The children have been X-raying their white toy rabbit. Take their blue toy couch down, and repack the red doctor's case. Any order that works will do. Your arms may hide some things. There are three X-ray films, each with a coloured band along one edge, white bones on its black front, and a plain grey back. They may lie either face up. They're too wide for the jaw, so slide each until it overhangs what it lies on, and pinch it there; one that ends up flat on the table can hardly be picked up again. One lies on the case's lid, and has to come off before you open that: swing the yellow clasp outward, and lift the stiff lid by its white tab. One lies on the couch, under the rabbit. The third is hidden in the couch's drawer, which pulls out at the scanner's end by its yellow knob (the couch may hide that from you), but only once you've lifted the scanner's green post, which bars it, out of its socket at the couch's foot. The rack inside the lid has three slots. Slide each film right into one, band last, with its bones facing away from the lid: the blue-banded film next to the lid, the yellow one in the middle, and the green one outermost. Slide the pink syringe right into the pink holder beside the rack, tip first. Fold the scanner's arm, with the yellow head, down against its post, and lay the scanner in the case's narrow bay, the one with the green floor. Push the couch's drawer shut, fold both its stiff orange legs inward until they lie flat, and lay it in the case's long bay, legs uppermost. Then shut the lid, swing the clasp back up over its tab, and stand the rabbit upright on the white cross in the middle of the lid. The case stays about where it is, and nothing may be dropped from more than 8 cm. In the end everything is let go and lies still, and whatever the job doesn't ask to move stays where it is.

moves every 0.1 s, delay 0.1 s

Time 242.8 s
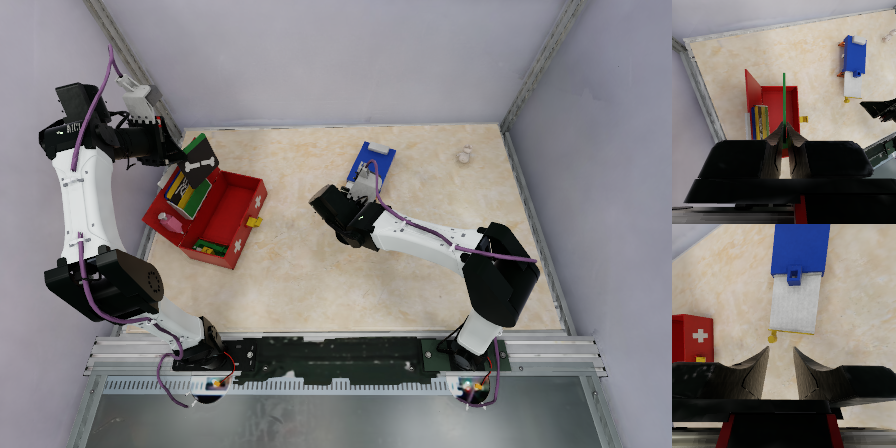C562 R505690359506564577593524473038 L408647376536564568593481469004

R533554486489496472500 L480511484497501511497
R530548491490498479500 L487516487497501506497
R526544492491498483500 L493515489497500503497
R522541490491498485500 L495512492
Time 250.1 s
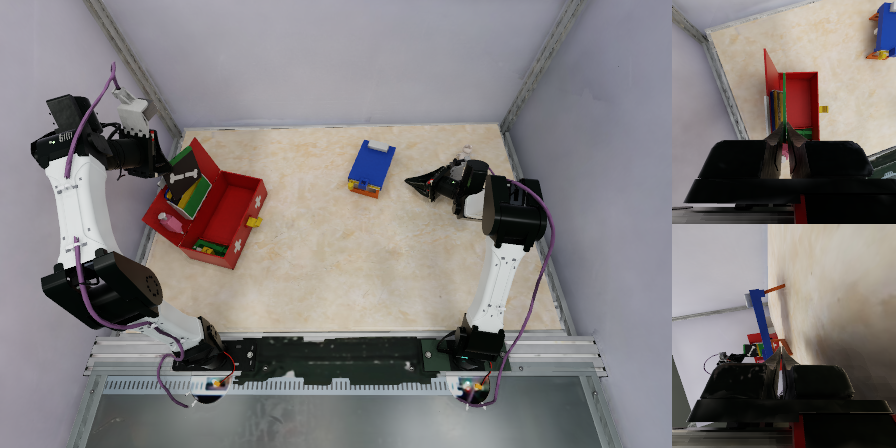C562 R551708402430525567514597479000 L400652372527568568595492470004

R478488502508493503500
R487488502507495502500
R493488502506496502500
R497487503506498501500
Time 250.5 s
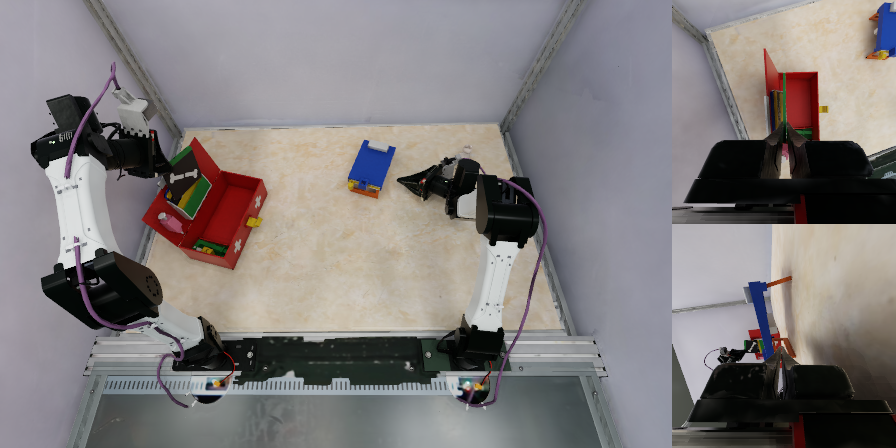C562 R546708403427522564513597481000 L400652372527568568595492470004

R499486504507500500500
R499487503507500499500
R499487502506500500500
R499487502506499500500
R499487502506499500500
R499487502506499500500
R499487502506499500500
R499487502506499500500
R499487502506499500500
R499488502506499500500
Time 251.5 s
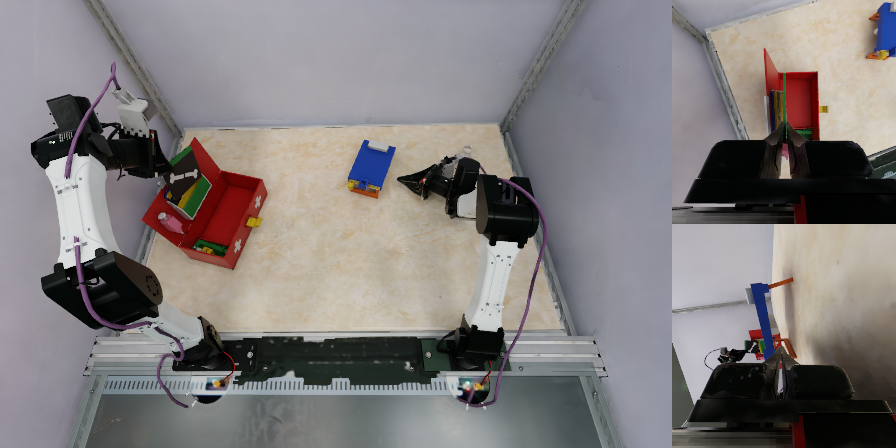C562 R546707403427521565513598482000 L400652372527569567595492470004

R499489501505499500500
R499490501504499500500
R499492500
R499492500
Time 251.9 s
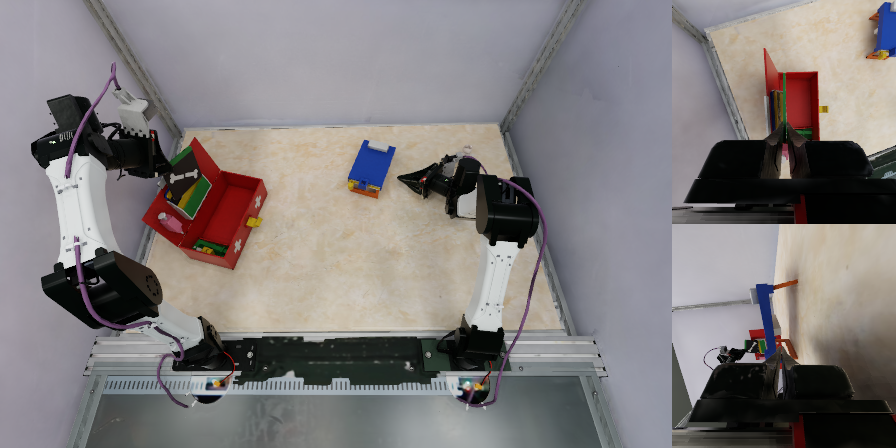C562 R546706404427520565513598485000 L400653372527569567595492470004

R499492500
R498493500
R499493500
R499493500
R499493500
R499493500
R498493500
R499493500
R499493500
R499494500
R499494500
R499494500
R498494500
R499494500
R499494500
R495492503501499500540 L493500498500498500497
R492489505501498500540 L485500496500496500497
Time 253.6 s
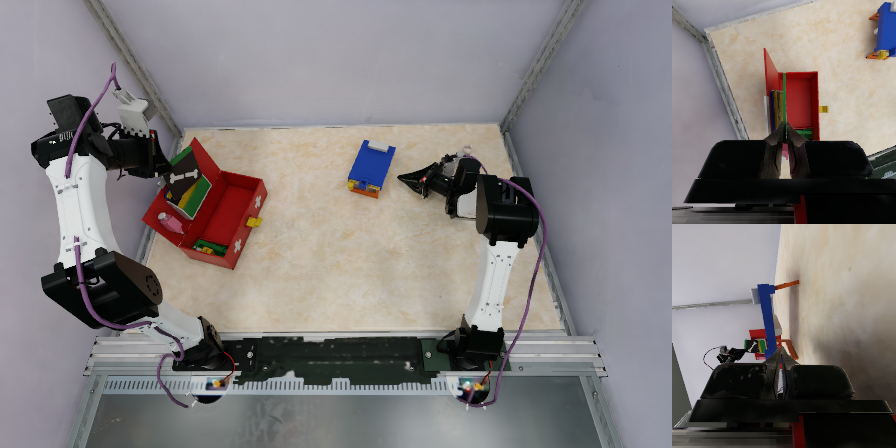C562 R546706404427519566513598486004 L400653372527569567595492470004

R490496507500497501540 L481500495500495500497
R487506506497497501532 L478500494500494500497
R486510505495497501528 L483500495500495501497
R486516504493497501516 L487500497499496501497
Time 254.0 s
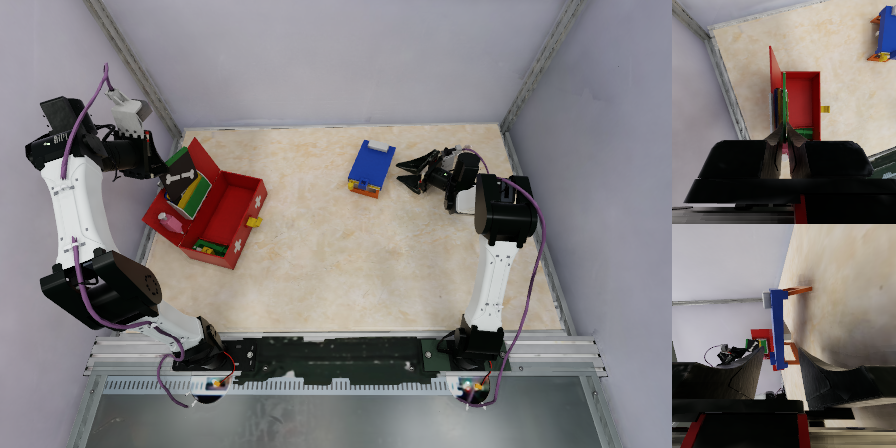C562 R544702407426516565513599491061 L398652371527568568595491472004

R485520506492498501500 L488501497499496502497
R483522507491499501500 L488501497499496502497
R479522507491500501500 L489506498499497501497
R475521507492501501500 L490512498499497500497
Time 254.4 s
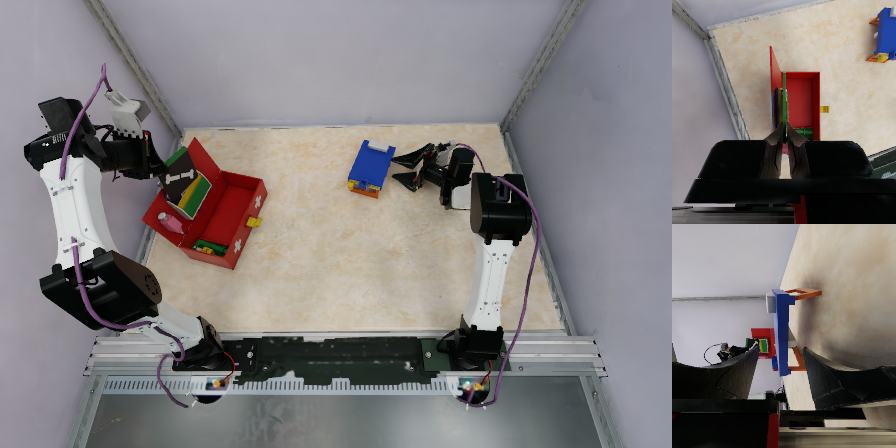C562 R540701410424516563513599492070 L398652371527568568595490472004

R474521508492501500500 L491512497
R474521509493502500500 L492512496500498500497
R484521508493503500500 L492506497
R493521505493503500500 L492502498502498502497
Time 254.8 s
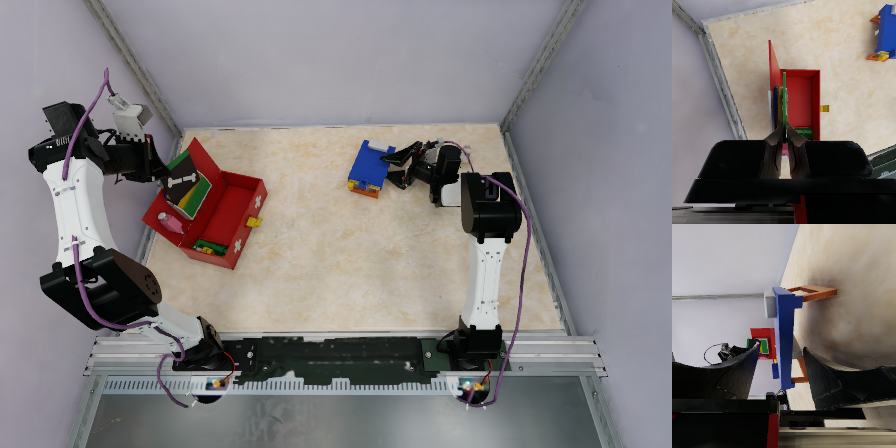C562 R532701411423516562513599491070 L398656371528568567595488472004

R499515503495503500500 L494498505502498502497
R502509502497502500500 L497497512502498502497
R502508502497502499500 L496497515502497503497
R502509501497502499500 L493498517501496504497
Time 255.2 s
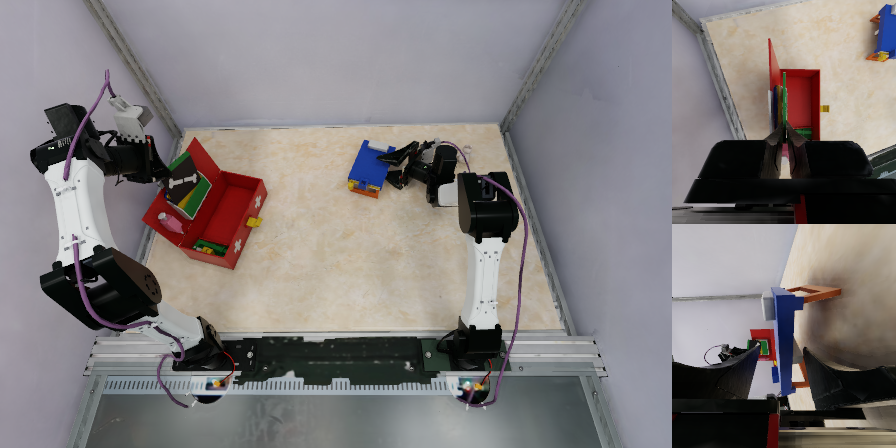C562 R531702412423516562513599491070 L398656372529568567595487472004

R502509502497502499500 L492497513501496504497
R502509502497502499500 L491496512502497505497
R501509502497502499500 L492500505506497502497
R502509502497502499500 L493503498509497500497
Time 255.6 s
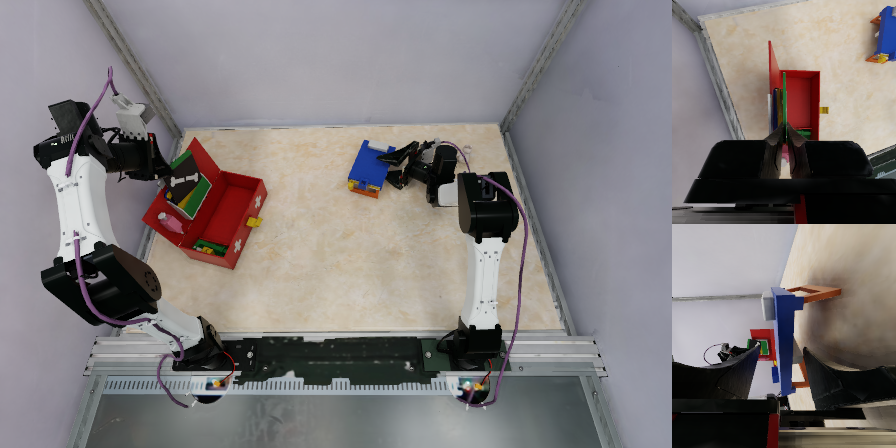C562 R531702412423516562513599491070 L398656373528569566595486473004

R502509502497502499500 L493506496512497499497
R502509502497502499500 L494507497513498497497
R502509501497502499500 L495502497514498497497
R502509502497502499500 L495503496513498497497
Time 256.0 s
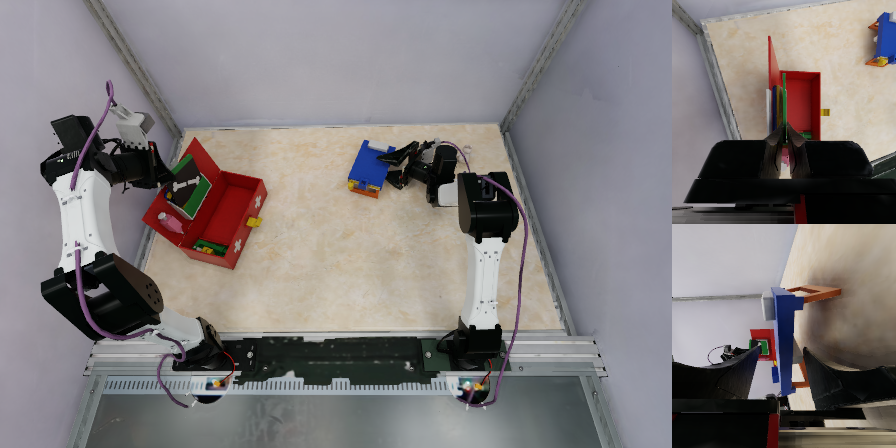C562 R531702412423516562513599491070 L399660371529564572596486474004

R502509501497502500500 L496506495513498497497
R501509501497502500500 L496506494512498497497
R501509501497502500500 L496506493512498497497
R501509501497502500500 L497505492512498497497
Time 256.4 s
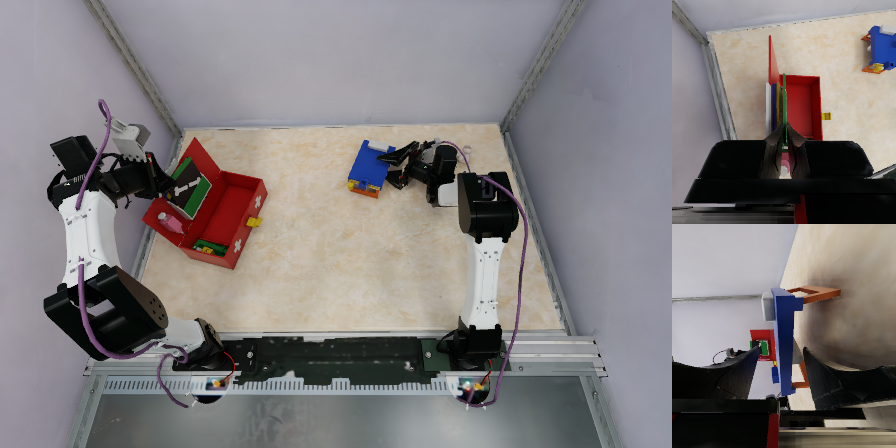C562 R531702412423516562513599491070 L398663369530554578595486473004

R501509501497501500500 L497501494509498498497
R501508500497501500500 L497496496507498499497
R501508500 L497493498504498500497
R501508500 L497495497503498500497
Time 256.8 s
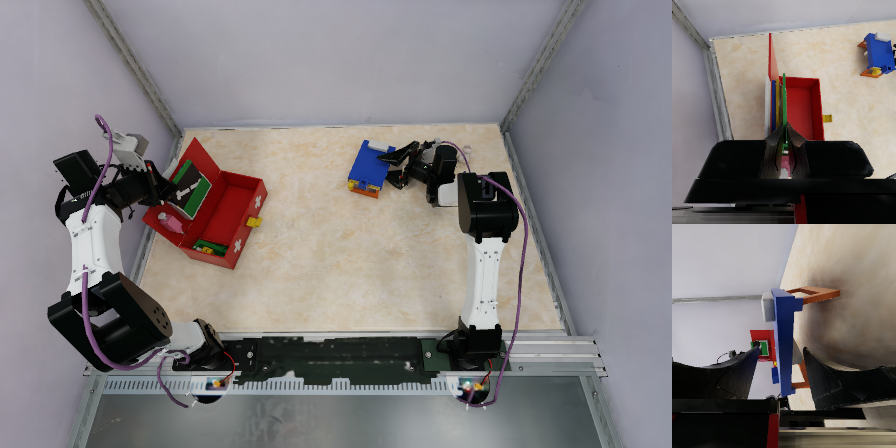C562 R531702412424516563513599491070 L398665368531549582595485473004

R501508500 L498496498
R501508500 L498498500502499501497
R501508500 L498498500
R501508500 L498498500
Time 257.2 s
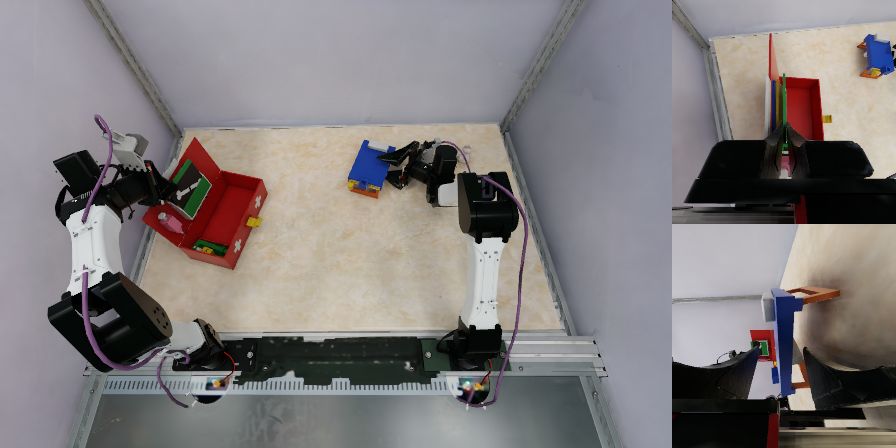C562 R531702412424516563513599490070 L398665368531548582595485474004

R501508500 L498498499
R501507500 L497498499
R500506500 L497498499
R500503500 L497498499
L498498500
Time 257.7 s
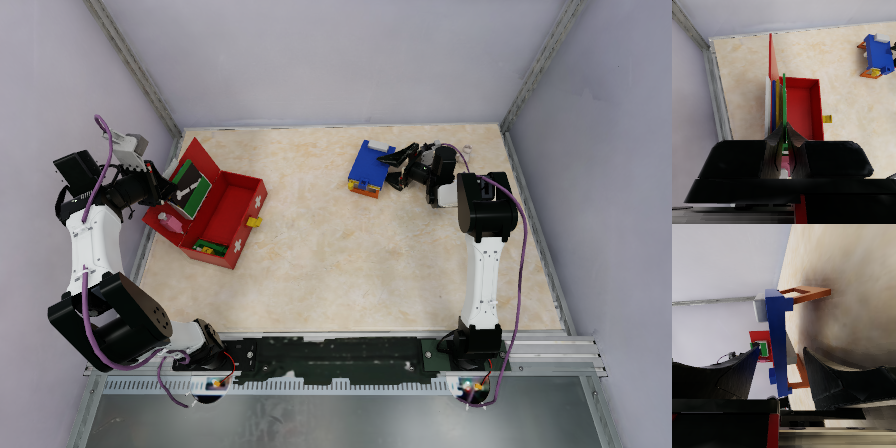C562 R531704412424518563513598488070 L398665368531548582595485474004

L498498500
L498498499
L498498499
L498498500
L498498500
L498498499
R500488502505500500460 L498496499503499502514
R499476504510499501460 L497495499503499502507
R499476504510499501460 L497495499503499502506
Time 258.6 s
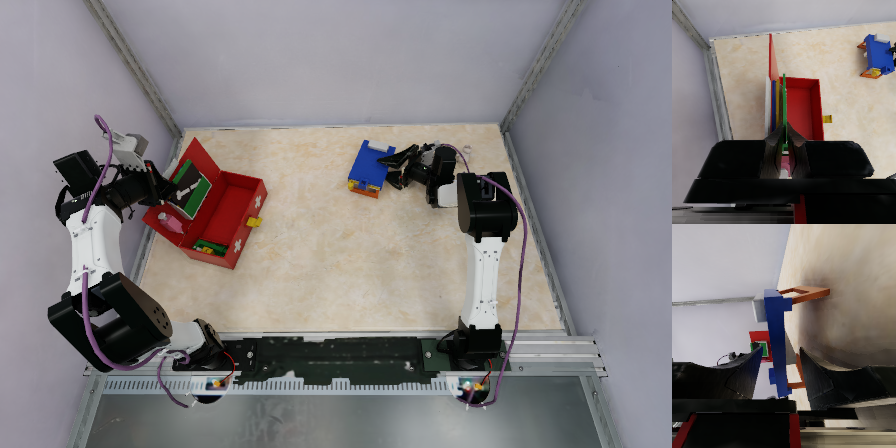C562 R531704412424518563513598488046 L399664368531548582595484473008

R499477504509499501466 L494497499502498503500
R499464502507499501468 L495499497501498503500
R499451500506499500469 L496500496501498502500
R500437500506499500469 L496500496500498502500
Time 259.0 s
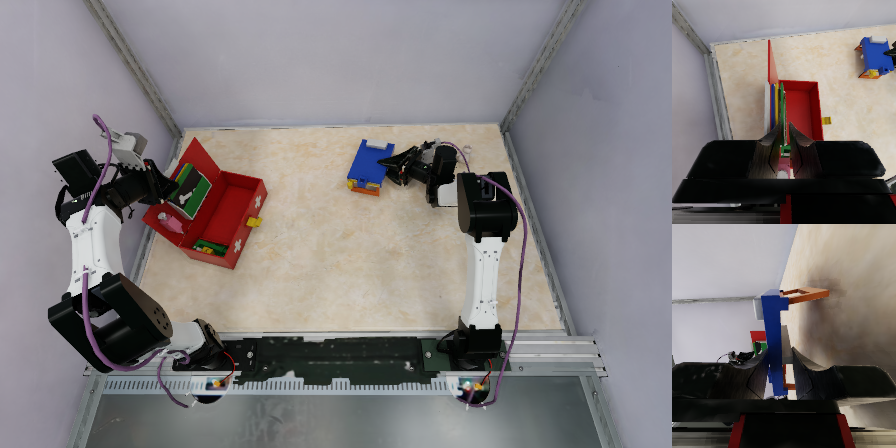C562 R531702413424516563513599490032 L398663369531546583595485472011

R500423500507499500469 L496500496500498502500
R499411499512499498490 L496500496500498502500
R498405497515499497490 L496500496500498502500
R496413487519499489490 L496500496500498502500
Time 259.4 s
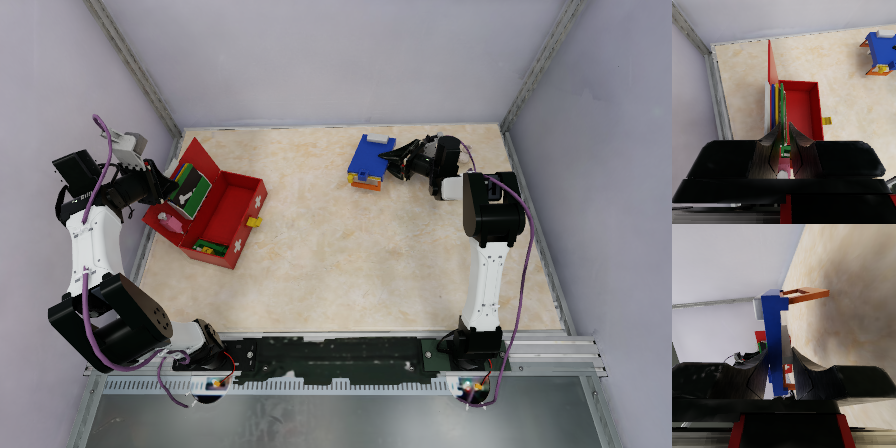C562 R531693412424519562513598486032 L398663369531546583595485472011

R493424476521499481490 L496500496500498502500
R487440470524498475490 L496500496500498502500
R480456465526497471490 L496501496
R476474466525496469490 L496501497
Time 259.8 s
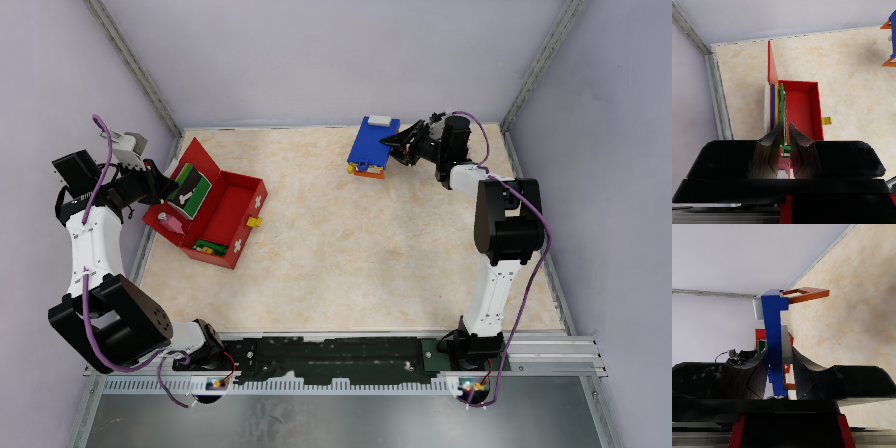C562 R530674408427521566528596501032 L399663368531546583595486472011

R476488468524497468490 L496502498
R479492471524497467490 L496503499
R481489472525497467490 L496503499
R482483474527497467490 L496503499
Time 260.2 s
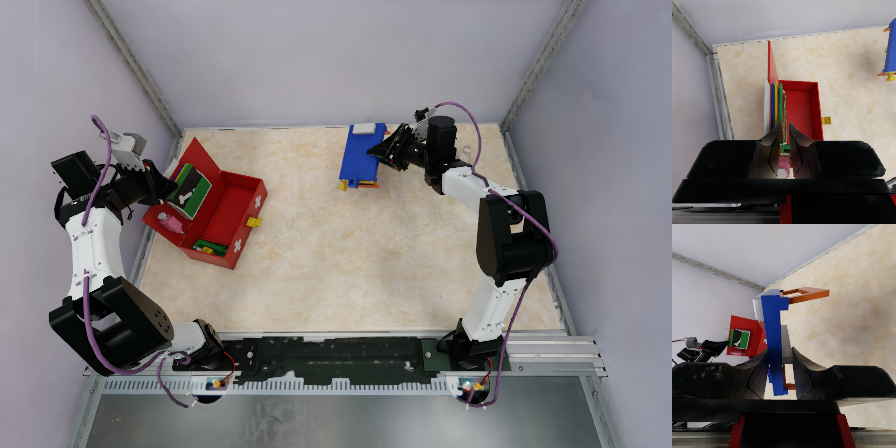C562 R521675399431532566555582518032 L398663368531546584595486473011

R482478475529496468490 L497503499
R482478476529496468490 L498503499
R483480477528496468490 L499502499
R484482478527496468490 L499502500
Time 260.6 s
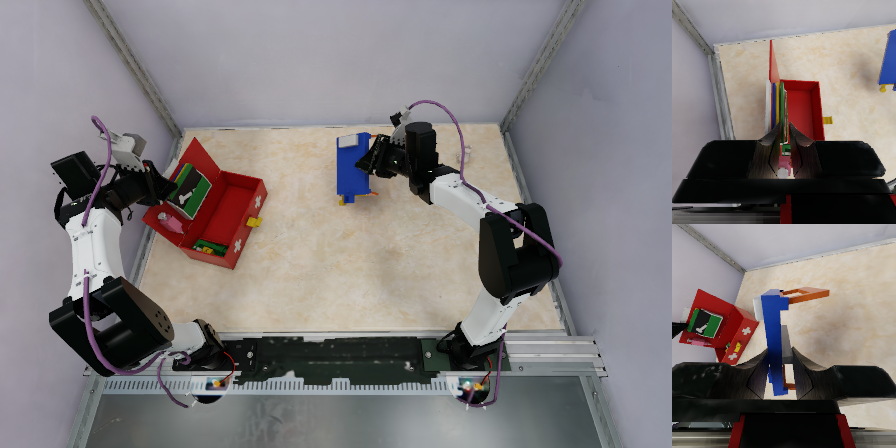C562 R513675391438540568575556535032 L398663368530546584595487473011

R485482479527496468490 L499502500
R486482480526495469490 L499502500
R487481481526495469490 L499502500
R488480482526494469490 L499502500
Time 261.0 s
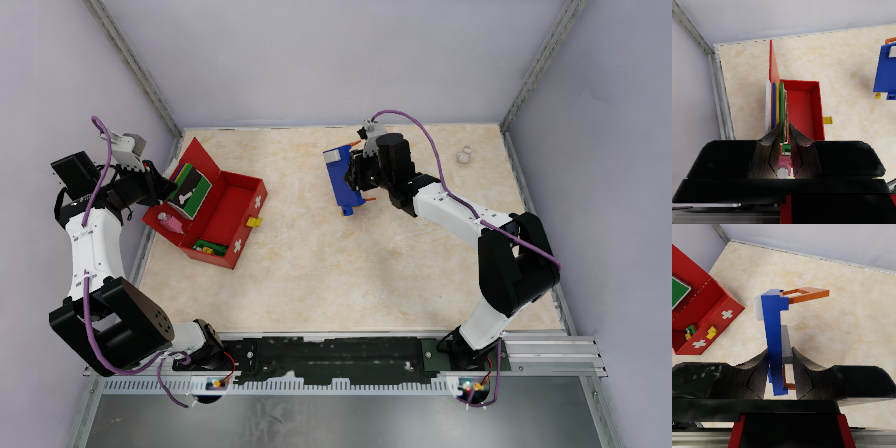C562 R506678383445546570583523550032 L398663368530546584595487473011

R489479482526494469490 L499502500
R487471484527495471490 L499502500
R486462487528495473490 L499502500
R485469488526494472490 L499502500
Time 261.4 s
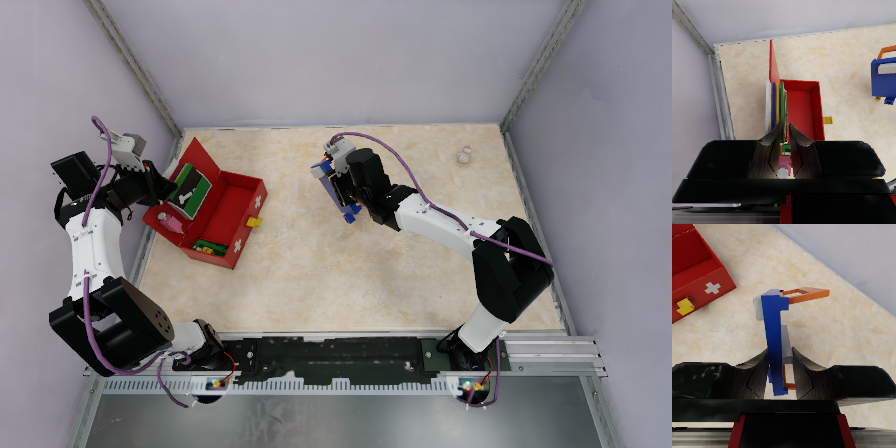C562 R499680375453551572579488560032 L398663368530546584595487473011

R484477490524494470490 L499502500
R484478491524495470490 L495491501
R483480491523495470490 L492480503498499500500
R484483489523495470490 L504465499
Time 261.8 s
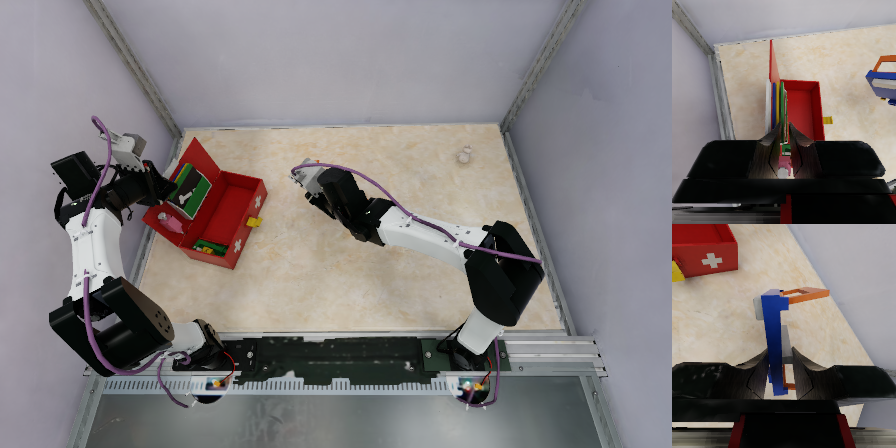C562 R492679369460551576563455564032 L398663368529546584596487474011

R485482489522495470490 L518453496500499500500
R485479489523495470490 L539459489495502496500
R484477489523495470490 L555465484489505492500
R484475489523495471490 L564479483478508485500
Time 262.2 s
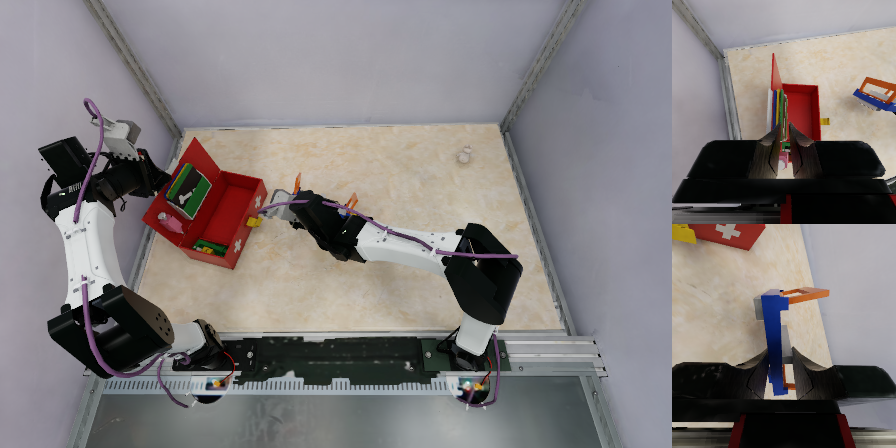C562 R486682362467551579537430561032 L400653367526548583596490475011

R483474489524496472490 L566495483468509480500
R484475488523496472490 L569513480460509478500
R484476487523497472490 L571525476454509477500
R484476486523497472490 L573529470453508480500
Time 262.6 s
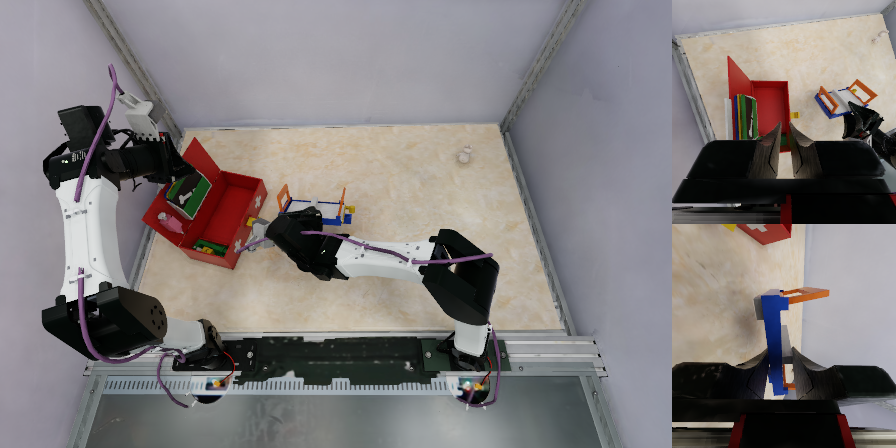C562 R480683356473548584506414551032 L419649366541561568591473469011

R484475486523497472490 L573525468454507483500
R485475485523498472490 L569527469456506488500
R485476485523499473490 L566531470457506490500
R487478486522500475490 L558532474461504493500
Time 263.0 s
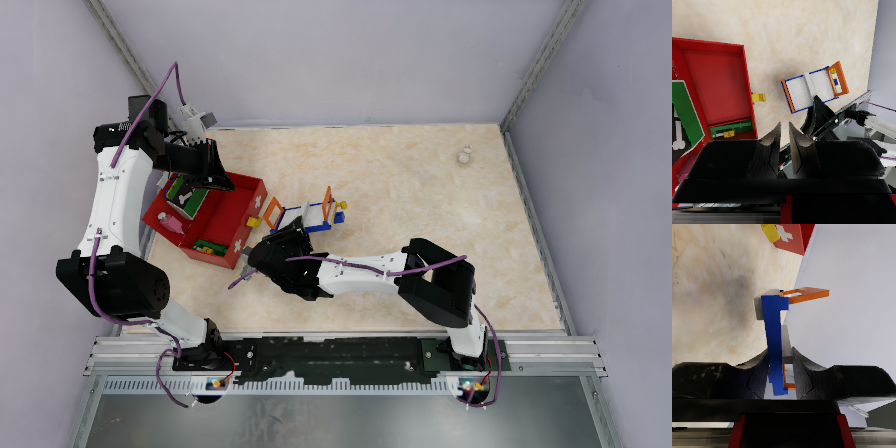C562 R473684350478542588473411536032 L440659360555576534583451476011

R488481487521500477490 L552529477465503494500
R496489490517501481490 L542525479471501496500
R502497493514502485490 L534523480476500496500
R506498496511504492490 L527518486484499497500
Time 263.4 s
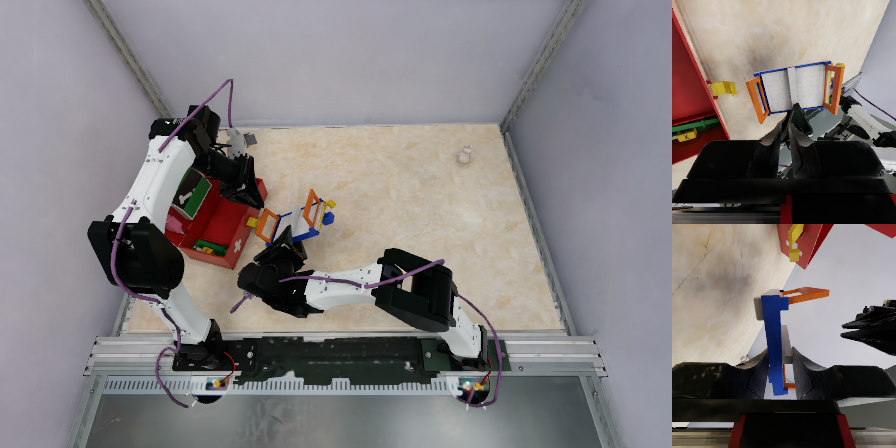C562 R469687345482535592449417521032 L454670355558581506581443487011

R508500497509504495490 L523516491489499496500
R508499497508505497490 L520512497492499496500
R507497497507504498490 L518509499494499496500
R507493496506504500490 L515502498495499495500
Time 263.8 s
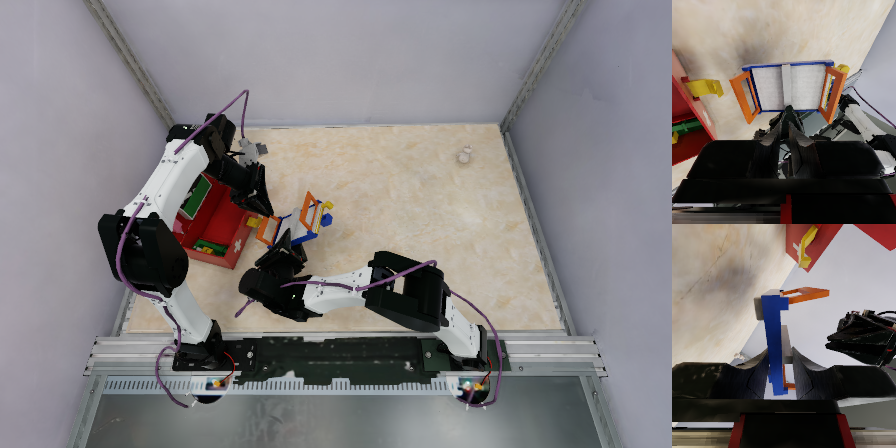C562 R468690345483532593444419518032 L458675353558582501581442492011

R507491496506504500490 L513495497496500495500
R508492496505504498490 L511493496496500495500
R508494496504503495490 L511493495496500495500
R508494497503503495490 L511493496496500495500
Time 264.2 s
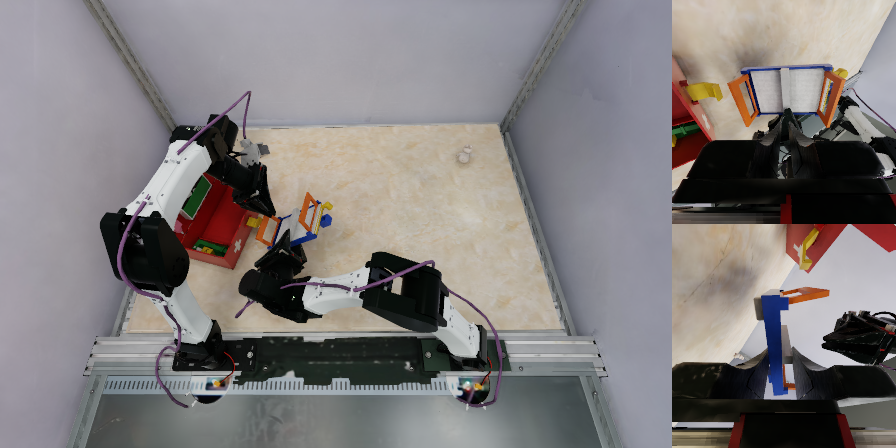C562 R468691345483532593444419517032 L459676354558581501581442492011

R508494497503503495490 L511493495496500495500
R508493497504503496490 L511493495496500495500
R507492497504503497490 L511493496496500495500
R507492497504503498490 L511493496496500495500
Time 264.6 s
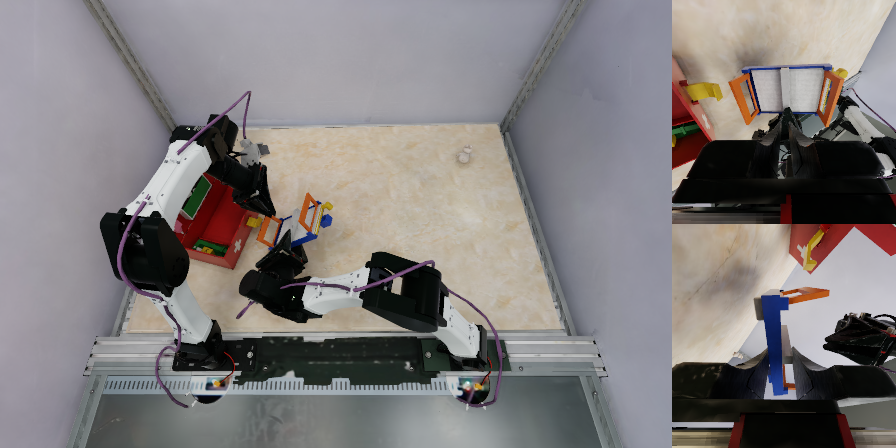C562 R469691345484532593441421518032 L459676354558581501581442492011

R507492497504503498490 L511493495496500495500
R507492497504503498490 L511493495496500495500
R507492497504503498490 L511493496496500495500
R507492497504503498490 L511493496496500495500
R507492497504503498490 L511493495496500495500
R506492497504503498490 L511493495496500495500
R506493498503503499490 L511493495496500495500
R505495499502502500490 L511493496496500495500
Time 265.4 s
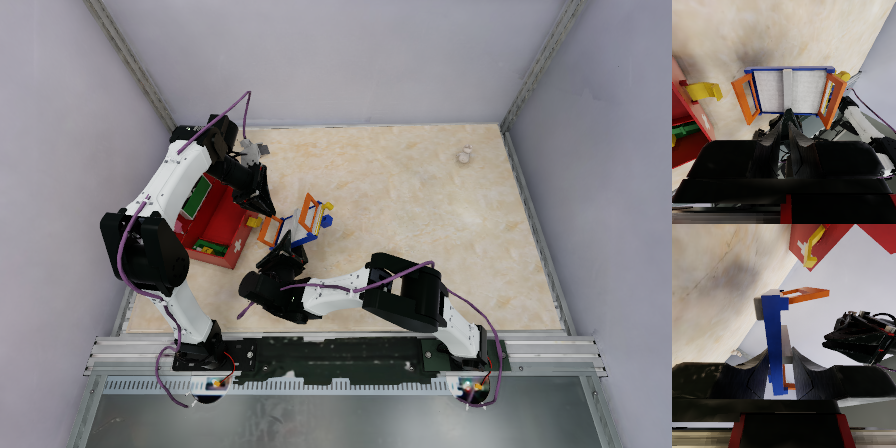C562 R469690344486531594440422517032 L459676354558581501581442492011

R504496500 L511493496496500495500
R503496500 L510494496496501495500
R503496500 L509494496496501495500
R503496500 L509494496497501495500
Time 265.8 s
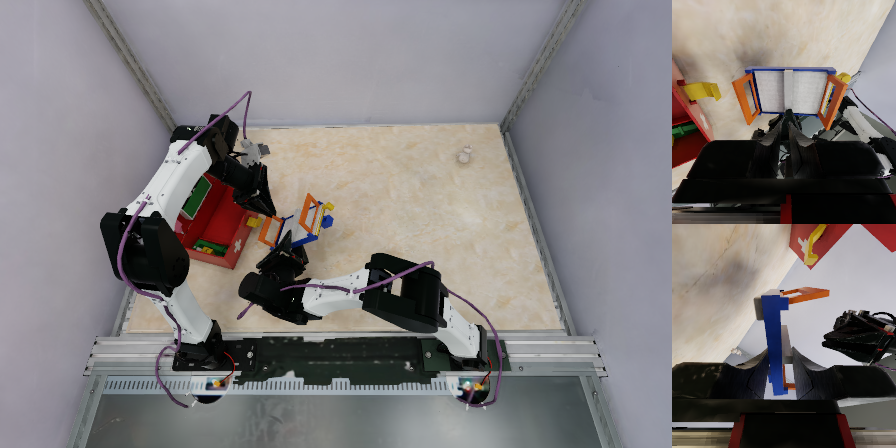C562 R470690344486530594440422516032 L459676354558581501581442493011

R503496500 L509494496497501495500
R503496500 L509494496497501495500
R503496500 L509494496497501496500
R502496500 L508494496497501496500
R501496500 L508494496497501496500
R500495500 L508494496497501496500
R500495500 L508494496497501496500
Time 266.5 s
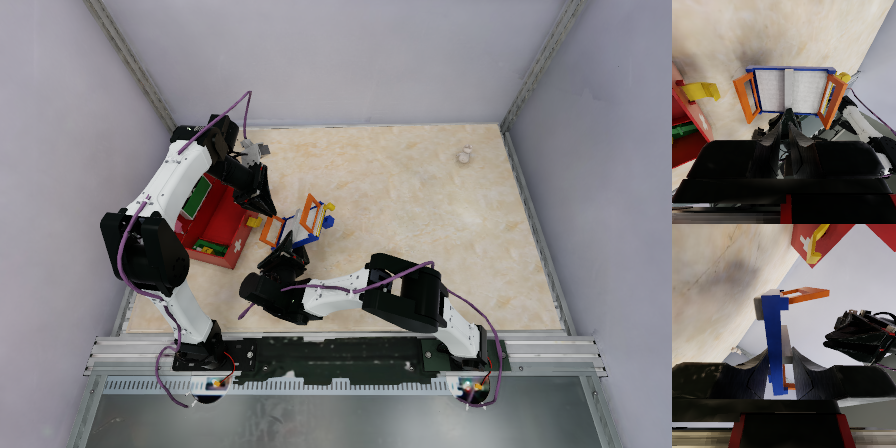C562 R470690344487530595440422517032 L459676354559581501581442493011

R500495500 L508494496497501496500
R500496500 L507495497497500496500
R500496500 L506495498497500497500
R500496500 L503497499498500498500
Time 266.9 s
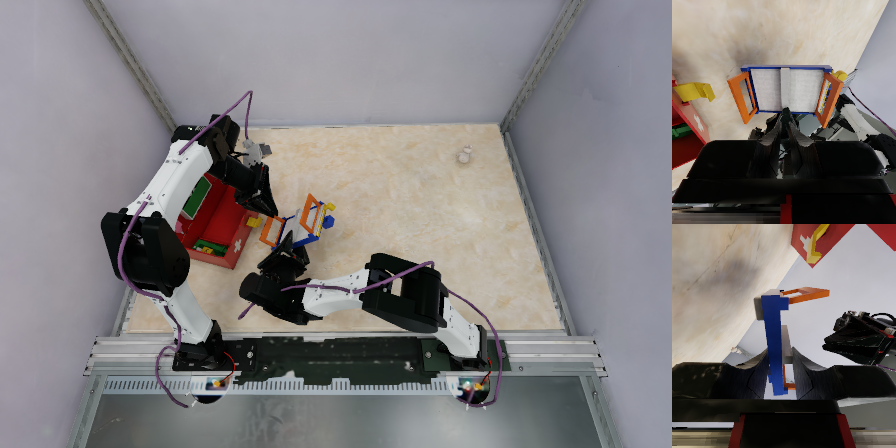C562 R470690344487530595440422517032 L461675353561580500579440493011

R500495500 L502498499
R500495500 L501499499
R500495500
R499495500
R499495500
R500495500
R499495500
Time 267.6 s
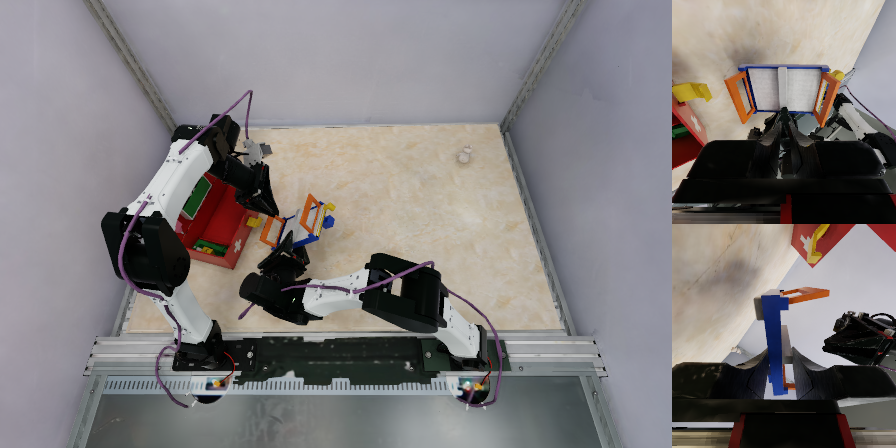C562 R470690344487530595439422517032 L461675353561579499579439493011

R499495500
R499496500
R499496500
R500495500
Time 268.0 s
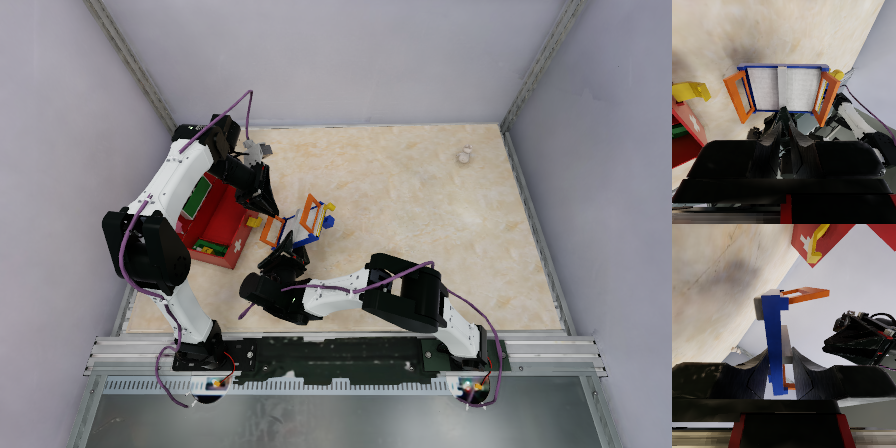C562 R470690344487530595439422517032 L461674353562579498579438494011

R500496500
R499496500
R499495500
R499495500
R499495500
R499495500
R499495500
R499495500
R499495500
R499496500
R499496501
R499496501
R500496501
R499496501
R499496501
R499496501
R500496501
R500496501
R499496501
R499496501 L503508500499500499540
R499496501 L505515500498500499540
R499496501 L507519501497500498531
R499496501 L509522500497501498500
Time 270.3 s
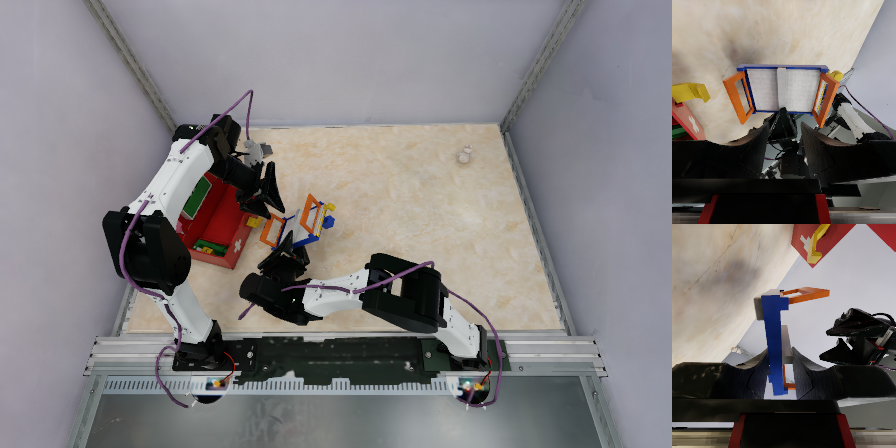C562 R470690344487530595439422517032 L462675353562578498578438494050

R499496501 L509522500497501498500
R499496501 L508520500498501498500
R500496501 L508518500499501497500
R499496500 L508518501499501497500
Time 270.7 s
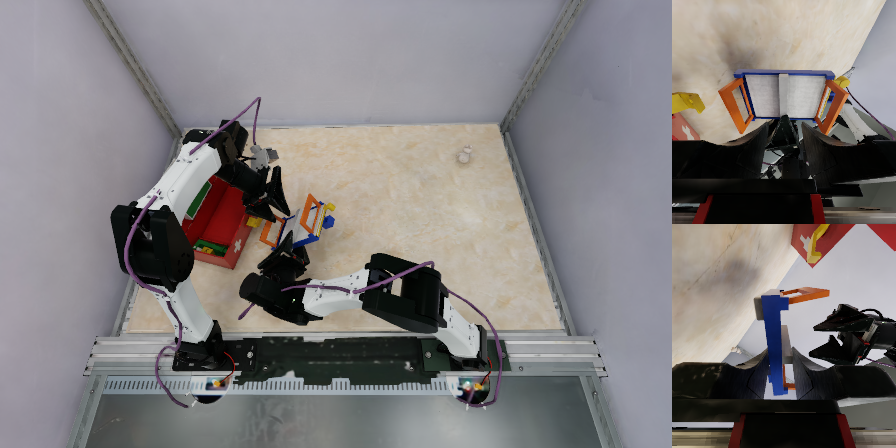C562 R470690344487530595440422516032 L464680353563577495577437495052

R500497500 L509520500498501497500
L510521500498501498500
L512523498
L513523498
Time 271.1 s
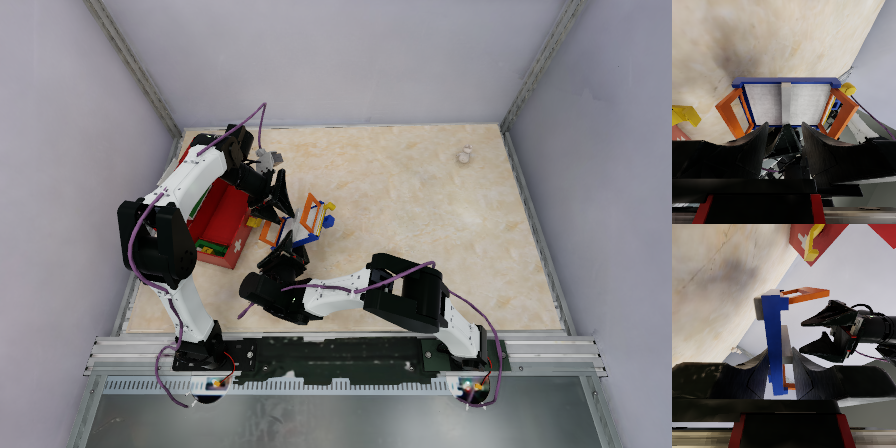C562 R470690344487530595440422516032 L467684354565576494576435495052

L515523497
L515523498
L510519499
L506514500
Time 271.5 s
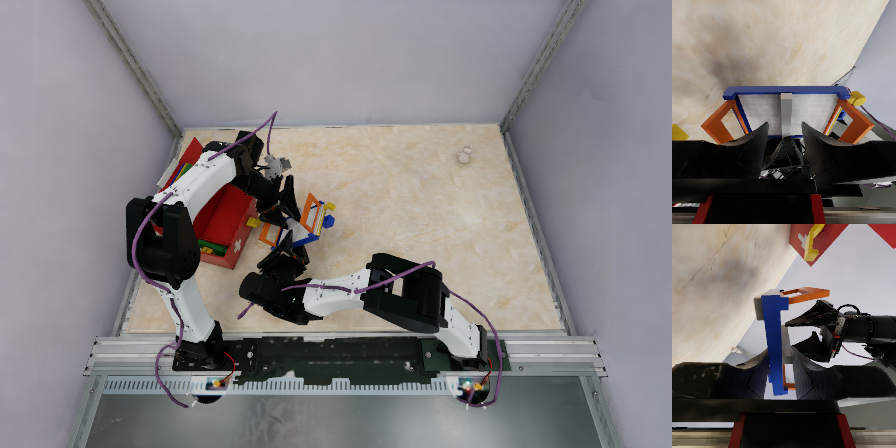C562 R470689344487530595440422516032 L471688353565576493576435495052

L501506502501500499500
L500500502
hold
hold
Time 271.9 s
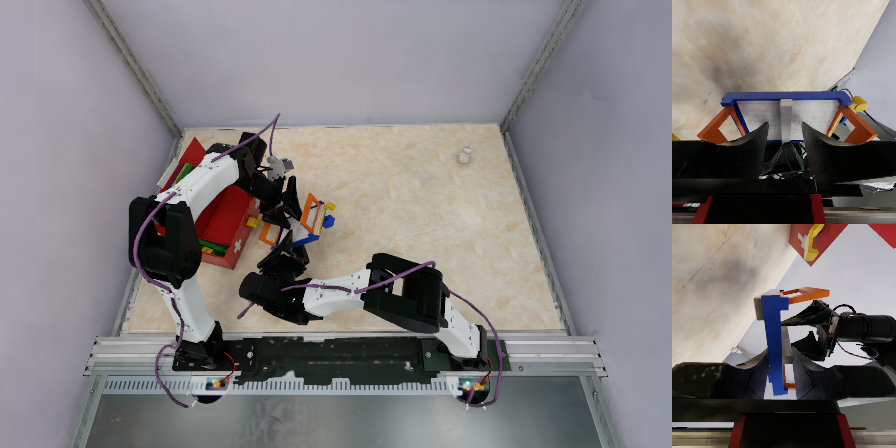C562 R470689344487530595440421516032 L472689354565576493575435494052

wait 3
L499500500501500500460
L499500500501500500460
L499501500501500500460
L498501501501500501486
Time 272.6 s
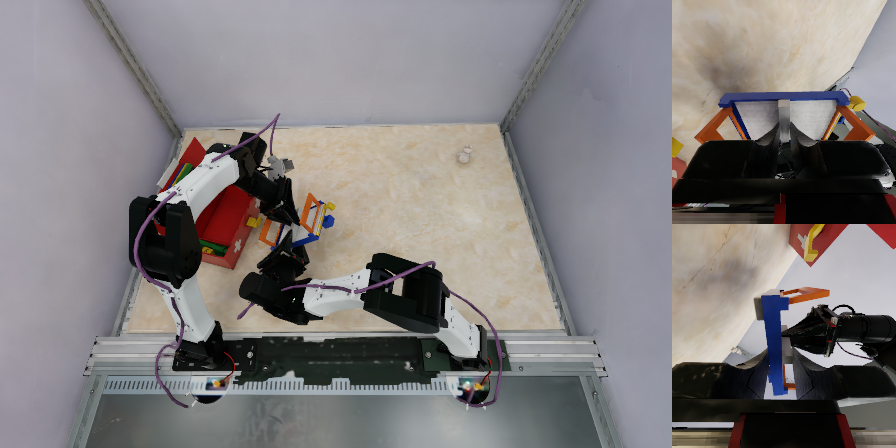C562 R470689344487530595440421516032 L472689353566575493575434494014

L498501501501500501487
L498501501501500501487
L498501501
L498501501
L498501501
L498501500
L498501500
L498501500
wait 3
R500509500498499497539
R499518499496497494539
R499517499496497494536
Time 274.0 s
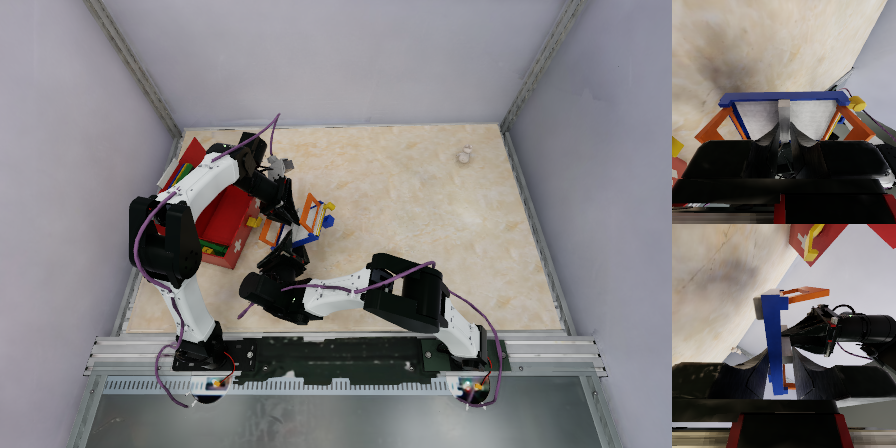C562 R470689344487529595440421516050 L472690354565576493575435494014

R498519499496497495500
R497515481496497495500 L502498499
R495512462496497495500 L502498499
R495515447496497493500 L502498499
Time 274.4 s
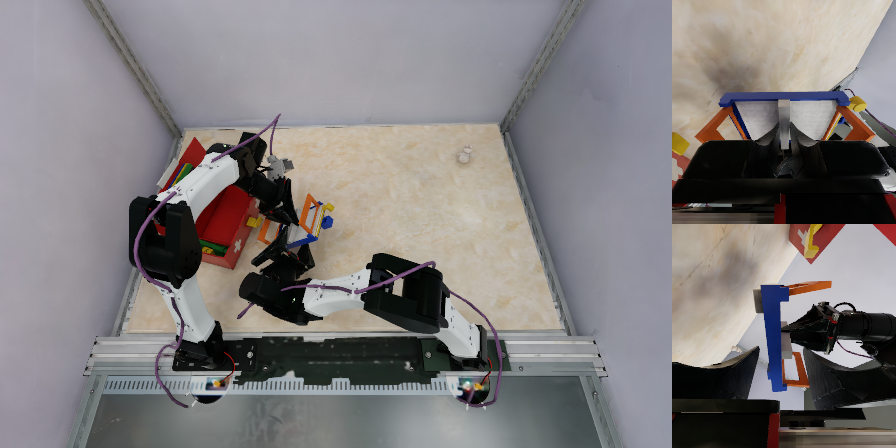C562 R471689343488529595440422516069 L471690354564577494576436493014

R495517439496498492500 L502498499
R517508453493504500500 L502498499
R540502470491510507500 L502498499
R571510495487517511500 L502498499
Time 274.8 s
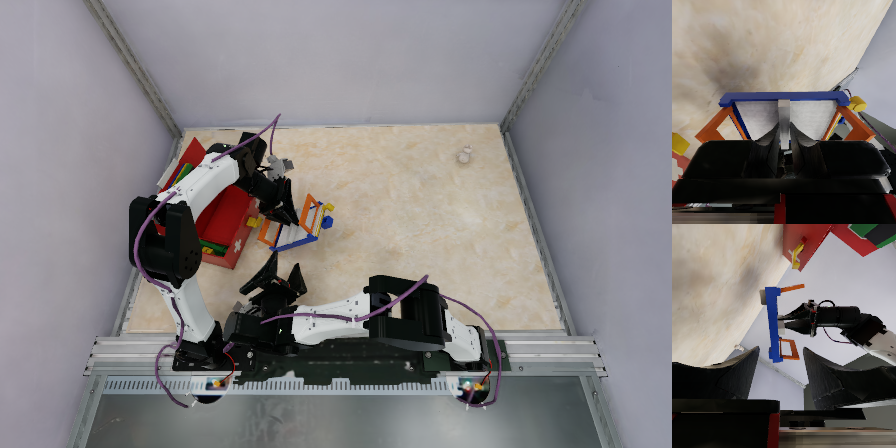C562 R467687325484530594443419516069 L471690354564577494576436493014

R590513511484521515500 L502498499
R597516517483522518500 L502498499
R594521519482522520500 L502498499
R584522515482521523500 L502498499
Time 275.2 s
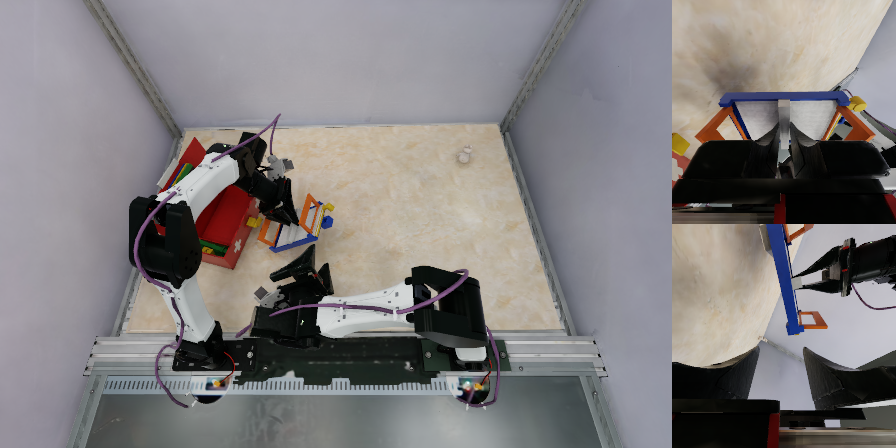C562 R490681327494535594467411531069 L471690354564577494576436493014

R578523510482520525500 L502498499
R573523509483519527500 L502498499
R570523510484518529500 L502498499
R567525513485517529500 L502498499
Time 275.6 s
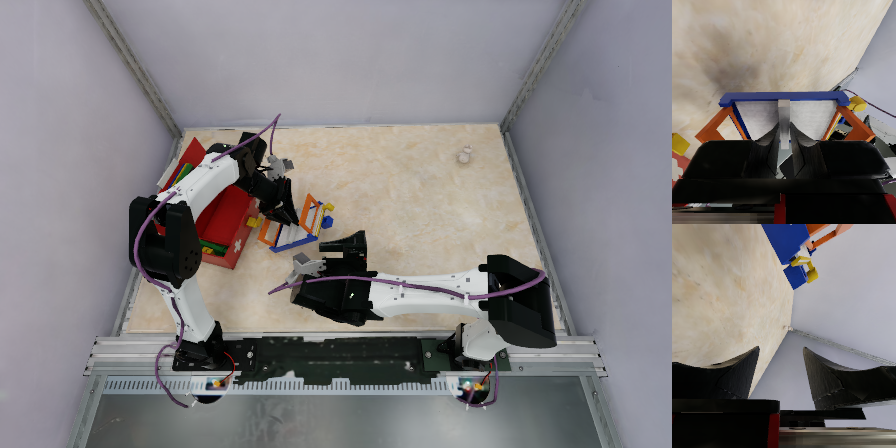C562 R515677333501542591505409542069 L471690354564577494576436493014

R562526515486516530500 L502498499
R555530520487515530500 L501499499
R550532524488513531500
R543536531489510530500
